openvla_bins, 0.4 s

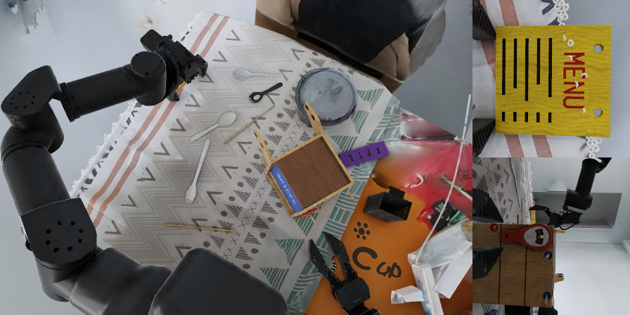R 213 212 937, -49 -85 20, 87 -48 8, 33. L -145 -215 1115, 1 21 98, 69 -71 15, 96. Camera 1035, 0 -21 -98

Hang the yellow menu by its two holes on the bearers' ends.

128 128 128 128 128 128 81 131 128 112 128 128 128 228
